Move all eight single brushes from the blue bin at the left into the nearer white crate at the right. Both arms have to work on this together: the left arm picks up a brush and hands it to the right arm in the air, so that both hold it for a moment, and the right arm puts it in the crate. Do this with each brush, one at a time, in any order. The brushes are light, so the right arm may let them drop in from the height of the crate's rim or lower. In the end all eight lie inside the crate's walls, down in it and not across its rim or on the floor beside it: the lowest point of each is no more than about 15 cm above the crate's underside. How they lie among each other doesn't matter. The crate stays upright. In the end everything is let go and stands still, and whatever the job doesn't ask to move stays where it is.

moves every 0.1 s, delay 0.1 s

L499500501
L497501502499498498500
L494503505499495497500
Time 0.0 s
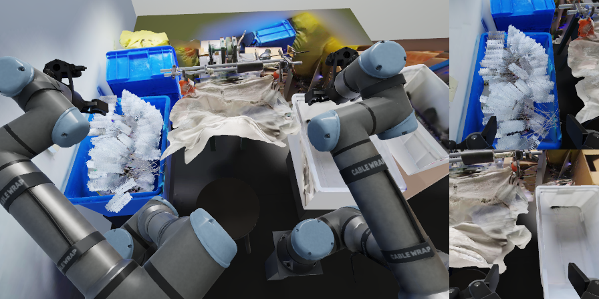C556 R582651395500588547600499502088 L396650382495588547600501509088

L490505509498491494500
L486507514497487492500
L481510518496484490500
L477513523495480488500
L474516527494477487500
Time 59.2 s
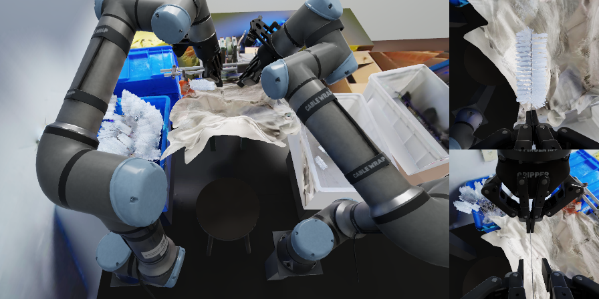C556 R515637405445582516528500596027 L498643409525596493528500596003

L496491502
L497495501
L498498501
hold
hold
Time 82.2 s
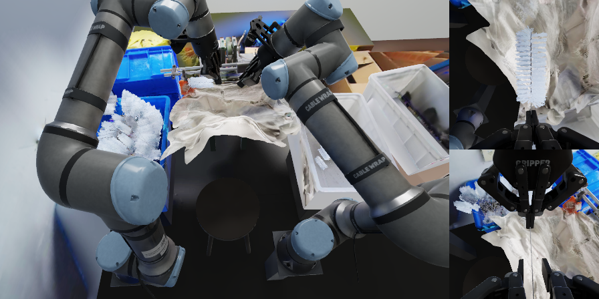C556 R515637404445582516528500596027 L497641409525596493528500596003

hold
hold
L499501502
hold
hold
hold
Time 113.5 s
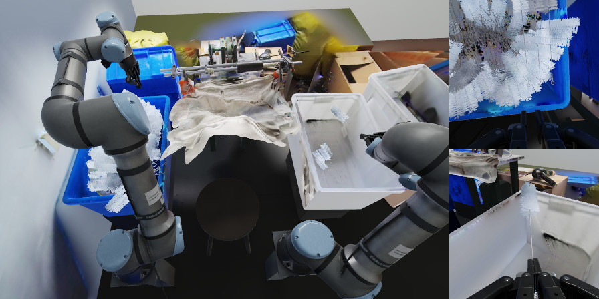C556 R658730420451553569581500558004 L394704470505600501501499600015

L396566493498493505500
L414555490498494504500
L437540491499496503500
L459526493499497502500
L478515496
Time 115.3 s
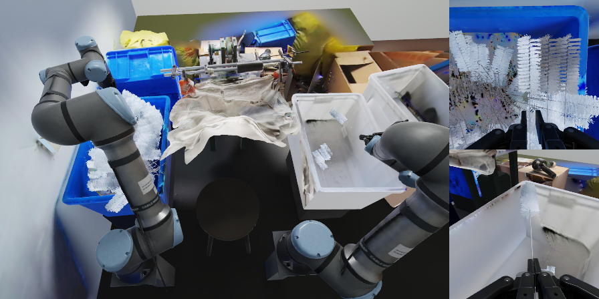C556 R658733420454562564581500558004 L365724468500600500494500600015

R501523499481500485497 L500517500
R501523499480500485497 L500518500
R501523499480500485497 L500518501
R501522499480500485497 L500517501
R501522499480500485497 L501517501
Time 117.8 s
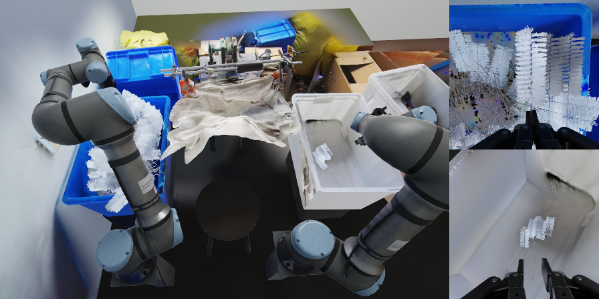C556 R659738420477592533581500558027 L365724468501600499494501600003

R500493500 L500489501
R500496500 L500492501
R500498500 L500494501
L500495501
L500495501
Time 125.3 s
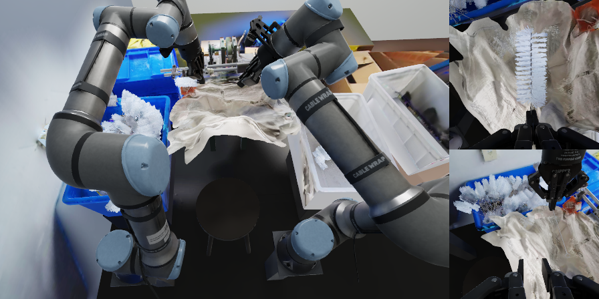C556 R515637405445582516528500596027 L485657426522597495523499597003

L555462435498506496497
L536474455499504498497
L522483471
L512489484
L506494492
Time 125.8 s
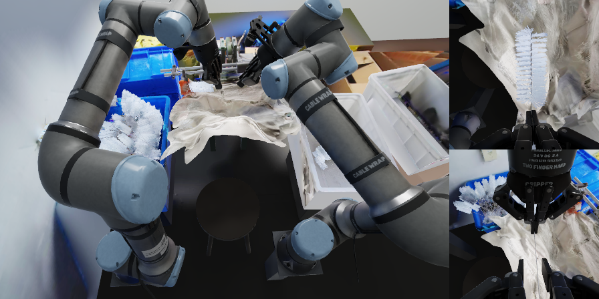C556 R515637405445582516528500596027 L498649410525597492528500596003

L503496496
L502497497
L501497498
L501497498
L501497499
L501498499
L501498499
L500498499
L500498499
L500498499
L500498499
L500498499
L500498499
hold
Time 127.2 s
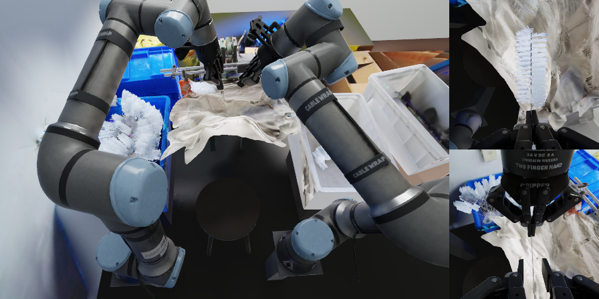C556 R515637405445582516528500596027 L499648409525597493528500596003

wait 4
L499495501
L497490501
L496484501
L495482502
L495484502
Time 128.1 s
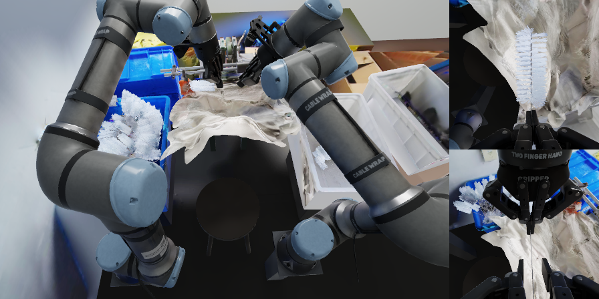C556 R515637405445582516528500596027 L498645409525597493528500596003

L496486502
L497491502
L498495502
L499498501
hold
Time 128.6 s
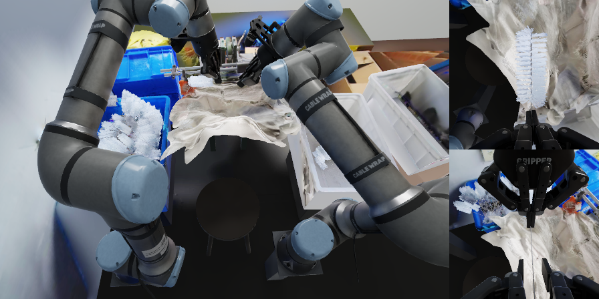C556 R515637405445582516528500596027 L497641409525597493528500596003

hold
hold
hold
R500500500500500500474
R499501500500500500474
R499501500500500500474
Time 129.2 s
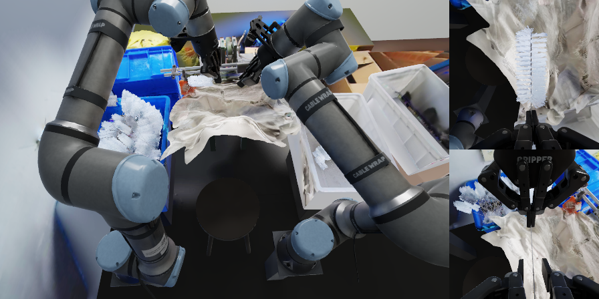C556 R515637405445582516528500596027 L497641410525597493528500596003

hold
R499500500500500500485
hold
hold
L500500500500500500514
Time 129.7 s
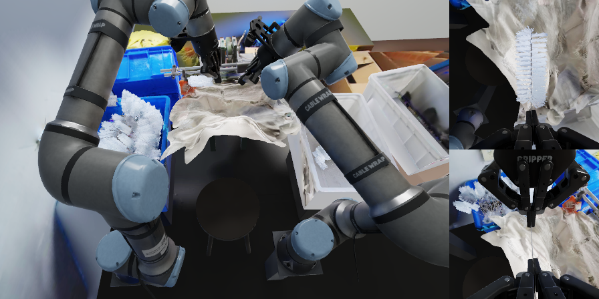C556 R515637405445582516528500596004 L497641410525597493528500596003

L499499500500500500512
L498493501500500500512
L497488501500500500512
L495482501
L495479501
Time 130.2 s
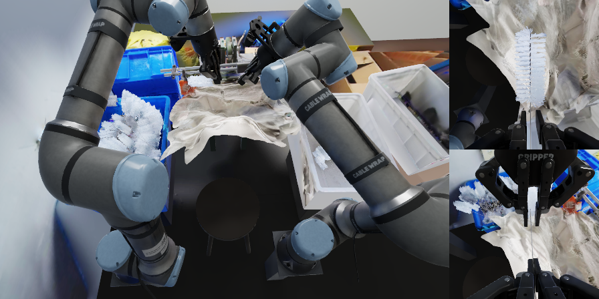C556 R515637405445582516528500596004 L497640410525597493528500596015

L496483501
L497488501
L498492500
L499496500
L499497500
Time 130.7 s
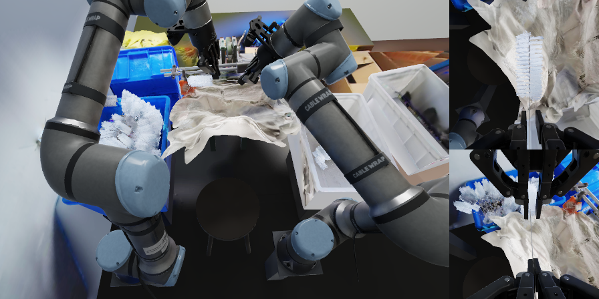C556 R515637405445582516528500596004 L496636410525597493528500596015

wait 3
R502503503
R507509513500502501497
R516519528499504502497
R528531546499506503497
R544545564498509504497
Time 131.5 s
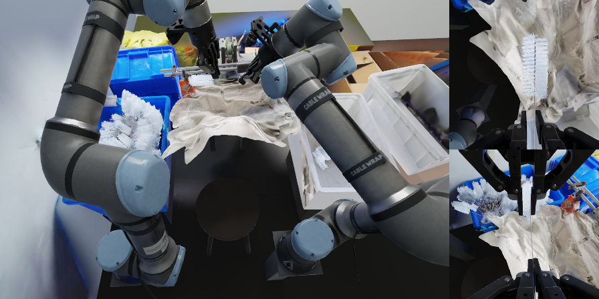C556 R517640409445582517530500595004 L496635410525597493528500596015

R563558578499511506497
R584572588499513507497
R572559570500511506497
R590567570500512507497
R611576567501514508497
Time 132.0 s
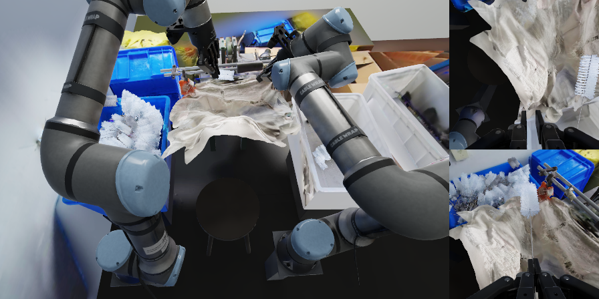C556 R537657431442578523541503591004 L495635410525597493528500596015

R593563552501511507497
R616574549502514508497
R588555533502510506497
R613568529504513507497
R587552519503510505497
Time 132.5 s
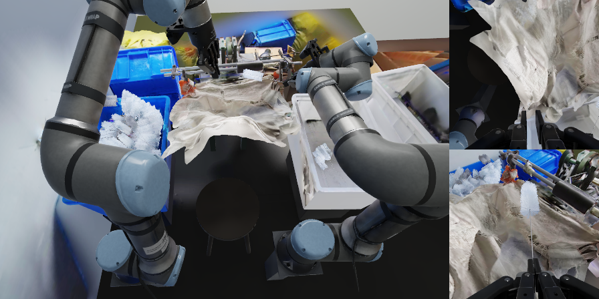C556 R568677445440574532552505586004 L495635410525597493528500596015

R614566513505513507497
R588551507504510505497
R613565498505513507497
R587550495504510505497
R609562484506513506497
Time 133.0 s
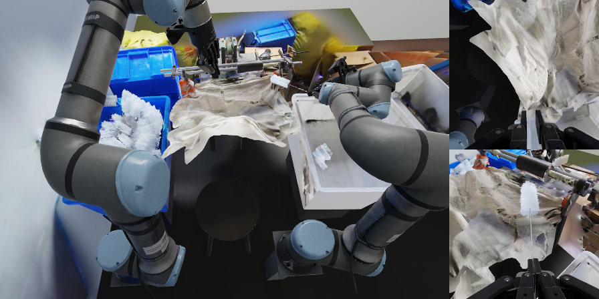C556 R599695448440568542561505579004 L496635410525597493528500596015

R624570471508515507497
R602558473507513505497
R609563461508514505497
R607563452509515505497
R583549460507512504497
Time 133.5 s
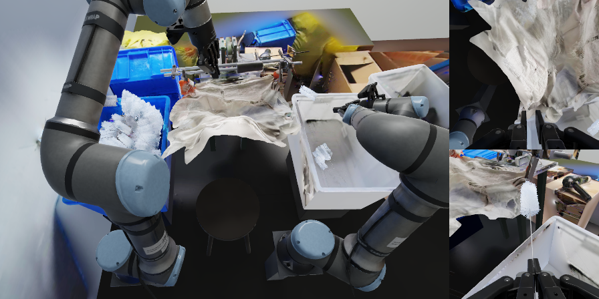C556 R631713439443561555572503570004 L496635410525597493528500596015

R581549454507512504497
R572544452507512503497
R564540454507511503497
R550532461506509502497
R533521473504506501497
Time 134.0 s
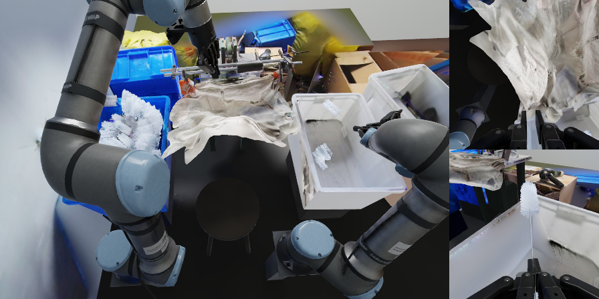C556 R654727425449555566580501560004 L496635410525597493528500596015

R519513483502503501497
R509507491
R504504495
R501502498
hold
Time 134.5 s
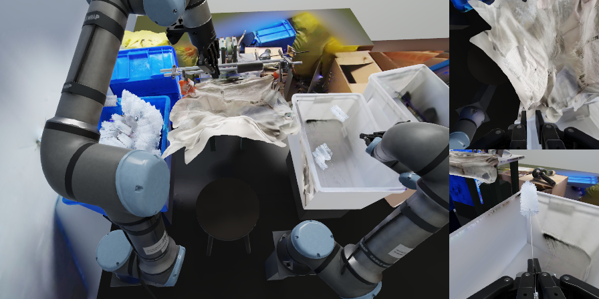C556 R658730421450553569581500558004 L496635410525597493528500596015

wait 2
L491508514500499500500
L462532551502495502500
L414567600503491506500
L418563593503492506500
L433551573502493505500
L391577594502490507500
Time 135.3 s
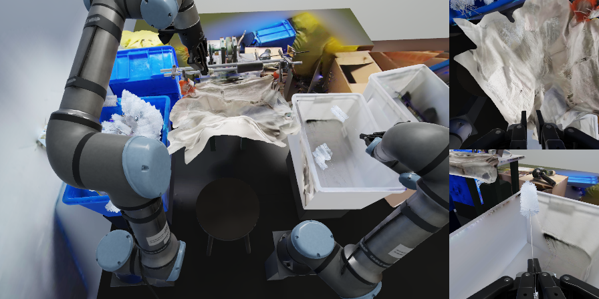C556 R658730421450553569581500558004 L480648430521598496522499597015

L412562573501492505500
L427550558501494504500
L374583578501490507500
L396568560501492506500
L413557547501494505500
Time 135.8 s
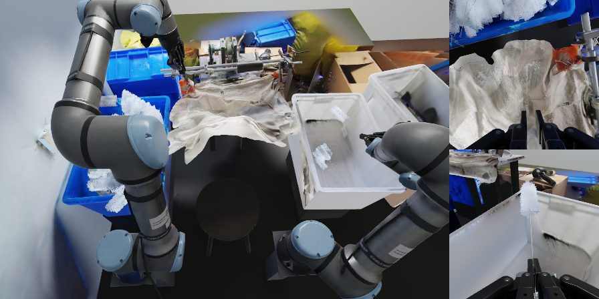C556 R658730421450553569581500558004 L453667453516599500514498599015

L359590556501490508500
L385573542500492506500
L406559533500493505500
L359588532499490507500
L387570522499492506500
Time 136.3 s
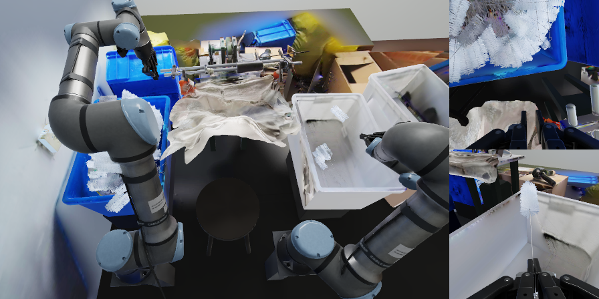C556 R658730421450553569581500558004 L420688468510600501506498600015

L409557516499494505500
L375578509499492506500
L403562505499494505500
L377578498498492506500
L406560496498494504500
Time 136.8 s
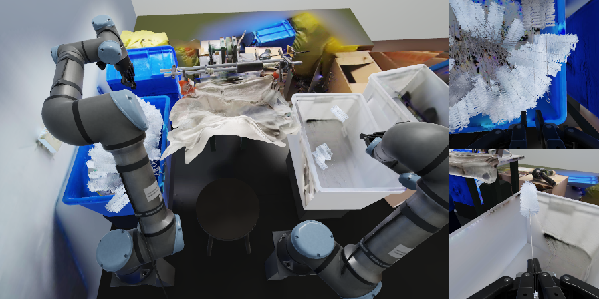C556 R658730421450553569581500558004 L386709473504600501498499600015

L416554493498494504500
L443537493499496502500
L464524495499497502500
L480514497
L490507498
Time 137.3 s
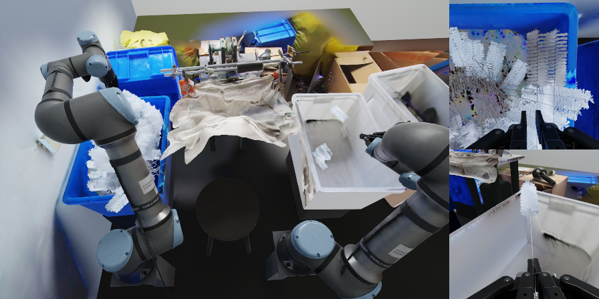C556 R658730421450553569581500558004 L366721472500600500493500600015

L495504499
L498503499
L499502499
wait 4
R501506499495500496497 L499502505
R501512499491500492497 L499503511
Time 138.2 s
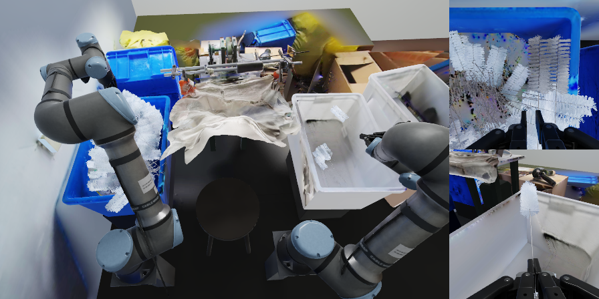C556 R658730421451553569581500558004 L365723472500600500493500600015

R501517499486500489497 L498507513
R500519499483500486497 L499511514
R500521499481500485497 L500515510
R500521499480500485497 L500518507
R500521499480500485497 L500519504
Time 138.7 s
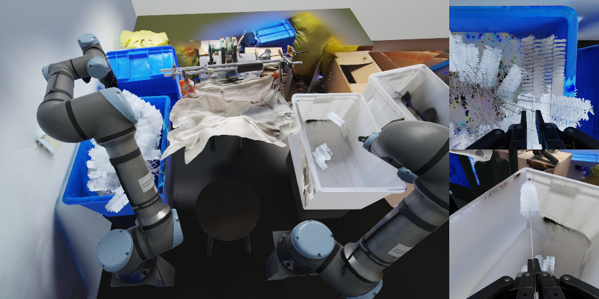C556 R658736420458570558581500558004 L365726475500600499492501600015

R501521499480500485497 L501520503
R501521499480500484497 L501521501
R501521499480500484497 L501519501
R501521499480500484497 L501516501
R501520499480500484497 L501514501
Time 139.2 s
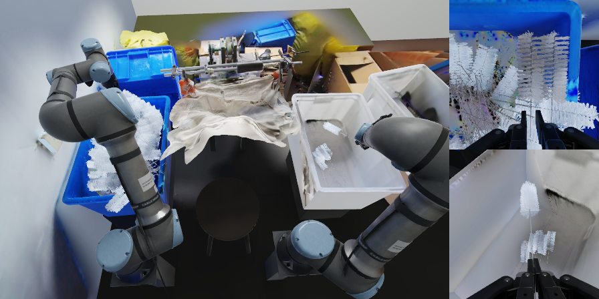C556 R659743420470586541582500558004 L365731475500600500492500600015

R501520499480500484497 L501510500500501499485
R501520499480500484497 L502507500500501499485
R501515500485500488497 L502505500500501500485
R501509500490500492497 L501503500
R500505500495499496523 L501502501
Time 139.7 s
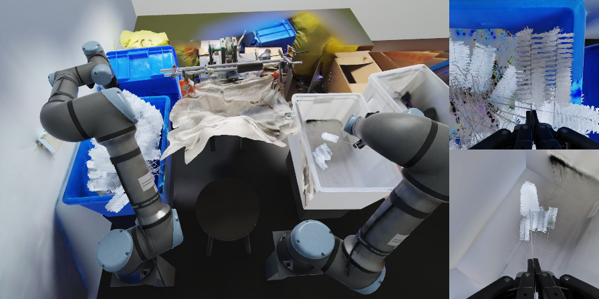C556 R659749419484596523582500558004 L365734475500600500493500600003

R500502500498499498523
R499497500500499500523 L501498500
R499492501502500502523 L501495500
R499487501503500503514 L501490500
R499483501505500504500 L501484500
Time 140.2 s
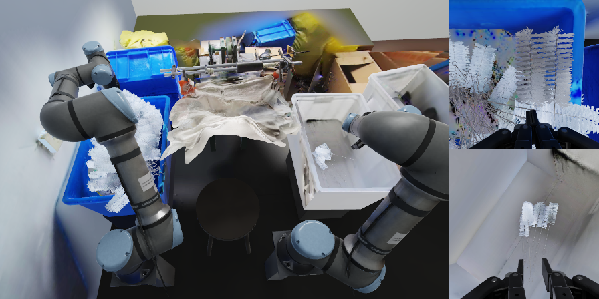C556 R659749419484596522581500558027 L365734475500600500493500600003

R500480501506500504500 L501479500
R500479501506500504500 L500475501
R500479501506500504500 L501475499
R500479501506500504500 L501475497
R500479500506500504500 L501476494
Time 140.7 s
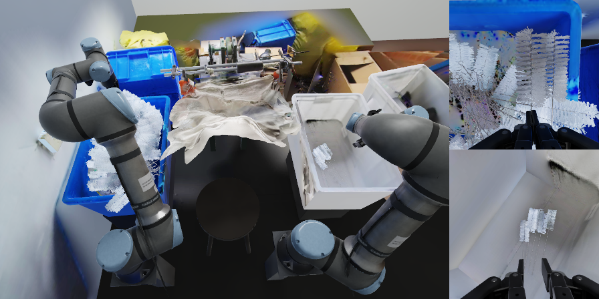C556 R659743419480594528581500558027 L365729475500600499493501600003

R500479501506500504500 L501477491
R500479501506500504500 L501479488
R500479501505500504500 L501481485
R500483501504500503500 L501486488
R500488500503500502500 L501489492
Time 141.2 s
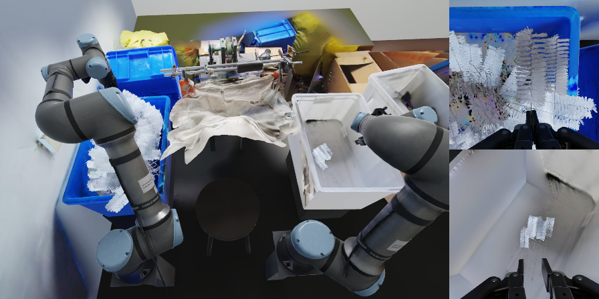C556 R659738420477591533582500558027 L365723472500600499493501600003

R500492500 L501493495
R500495500 L501495497
R500497500 L501496499
R500498500 L500497499
L500497500
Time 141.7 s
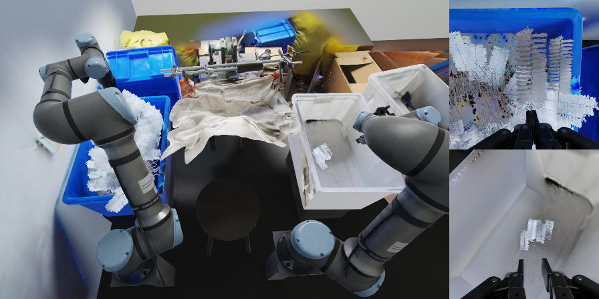C556 R659736420476591534582500558027 L365722471500600499493501600003

L500497500
L500497500
L500497500
L500497500
L500497500
L500498500
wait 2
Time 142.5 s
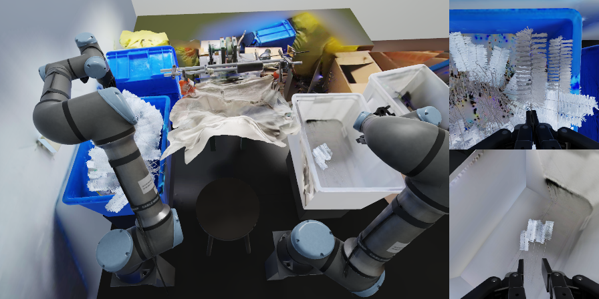C556 R659736420476591535581500558027 L365721470500600500493500600003

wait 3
R495497504
R481486514500497500500
R458469529501494500500
R430449544502490501500
R399428556503487501500
R413438546502489501500
